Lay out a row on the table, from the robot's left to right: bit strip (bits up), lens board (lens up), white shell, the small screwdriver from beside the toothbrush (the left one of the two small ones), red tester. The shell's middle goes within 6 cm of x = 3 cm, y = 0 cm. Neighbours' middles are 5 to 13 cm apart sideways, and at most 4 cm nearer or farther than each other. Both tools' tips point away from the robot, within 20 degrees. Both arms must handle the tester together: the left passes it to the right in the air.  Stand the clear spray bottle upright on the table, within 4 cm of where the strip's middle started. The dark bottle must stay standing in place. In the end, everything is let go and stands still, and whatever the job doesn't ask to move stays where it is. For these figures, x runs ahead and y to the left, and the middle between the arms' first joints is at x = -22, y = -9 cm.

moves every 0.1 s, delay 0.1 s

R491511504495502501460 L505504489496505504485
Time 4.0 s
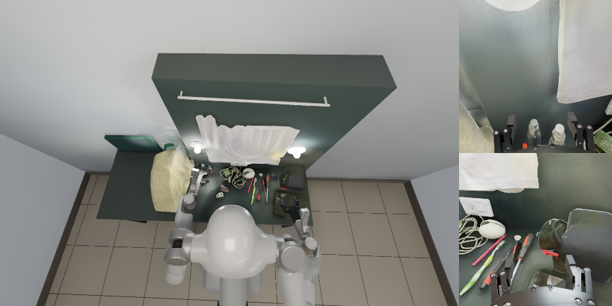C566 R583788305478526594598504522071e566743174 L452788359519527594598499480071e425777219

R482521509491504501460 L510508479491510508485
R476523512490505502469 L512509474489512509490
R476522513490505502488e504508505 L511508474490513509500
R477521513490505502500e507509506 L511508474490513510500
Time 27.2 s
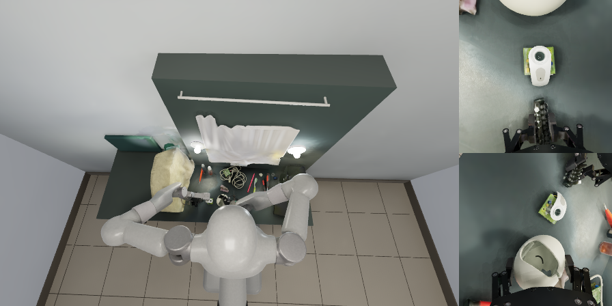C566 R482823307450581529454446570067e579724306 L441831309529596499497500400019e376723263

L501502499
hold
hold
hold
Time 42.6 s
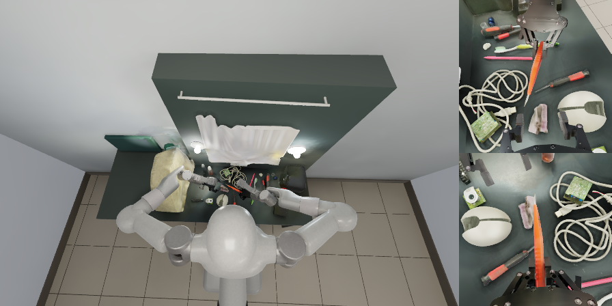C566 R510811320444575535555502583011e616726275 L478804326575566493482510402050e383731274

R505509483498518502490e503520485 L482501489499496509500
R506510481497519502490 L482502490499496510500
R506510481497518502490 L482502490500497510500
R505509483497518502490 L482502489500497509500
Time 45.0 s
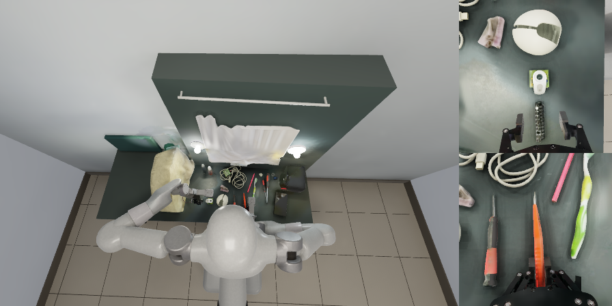C566 R520830301488576564599512504011e606760257 L449808309531595500500500400050e374719257

hold
hold
R499500499499500500540
R499500499499500500540
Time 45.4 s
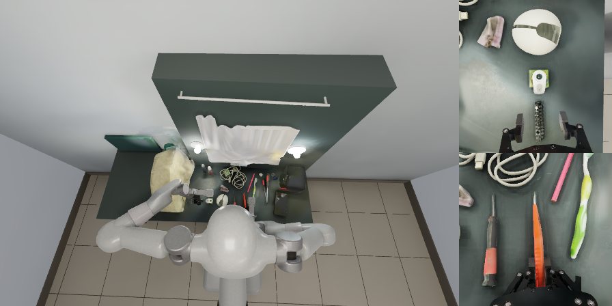C566 R520830301488576564599512503017e606760257 L449808309531595500500500400050e374719257

R499484500500500500533
R500469501500500500514e505498490
R491465511502496501500e503499493
R484470517503492501500
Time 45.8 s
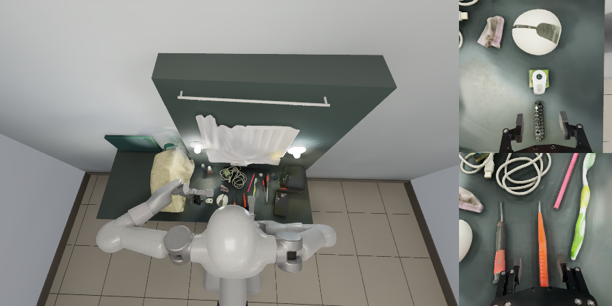C566 R518820303487575565599512506050e606760257 L449808309531595500500500400050e374719257

R478480524505489501500
R475486529506488501500
R476492529506489500500e493505508
R476492531506489501500e492506507
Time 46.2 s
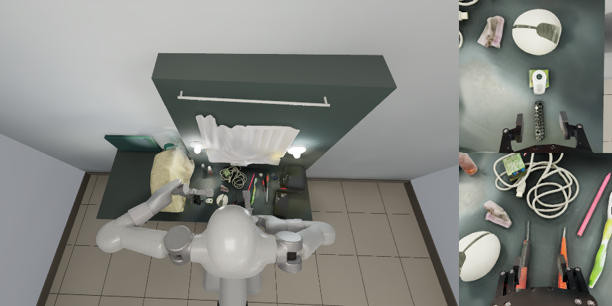C566 R509814312475570567596512523050e605760260 L449808309531595500500500400050e374719257

R476495527505489501500
R477495528505488500500
R475495530506488500500
R476496531506489500500
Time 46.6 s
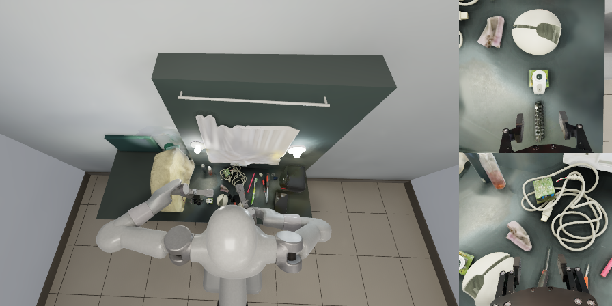C566 R498813322462565566591512540050e602761265 L449808309531595500500500400050e374719257

R476497530506489501500
R476498530506488501500e490501514
R477501530506488500500e488501514
R477502529505489500500
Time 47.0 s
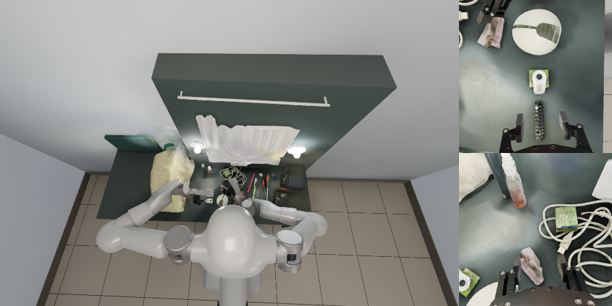C566 R488813333450559563582509556050e598760272 L449808309531595500500500400050e374719257

R476503529506489500500
R476504529506488500500
R478504526505489500500
R486501519503494500500
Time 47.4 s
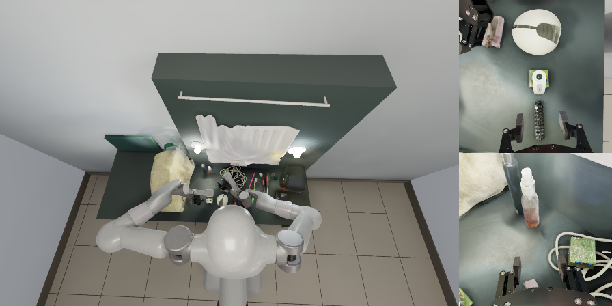C566 R478814344440554558572505570050e592760279 L449808309531595500500500400050e374719257

R488502514503495500500
R488503513503494500500
R489503513502495500500
R491501511502496500500
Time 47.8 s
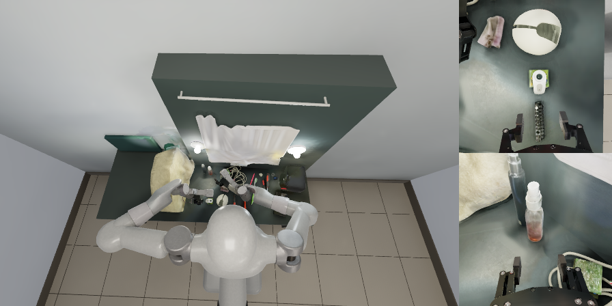C566 R473815349435552555566503575050e588759283 L449808309531595500500500400050e374719257

R492501508502496500500
R494501507501497500500e494502502
R495501506501498500500e494503501
R495502505501498500500
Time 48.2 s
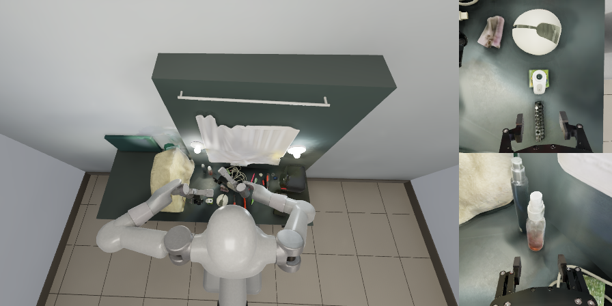C566 R470815352433551554563501578050e586759285 L449808309531595500500500400050e374719257

R495502504
R496501505501498500500
R496500504
R499501503
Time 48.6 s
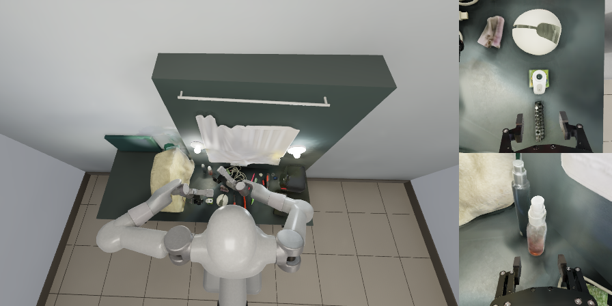C566 R469816354431550552561500579050e584759285 L449808309531595500500500400050e374719257

hold
hold
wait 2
R493502505501494503500
R487503510503488505500
